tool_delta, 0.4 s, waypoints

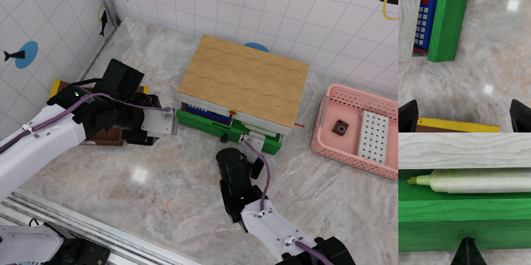R 141 705 251, 32 49 81, 93 -1 -37, 0. L -112 600 276, 39 88 26, -11 33 -94, 72. Camera 753, 0 92 38, 100 0 0

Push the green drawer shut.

R520491527502502501501 L500500500501500501499
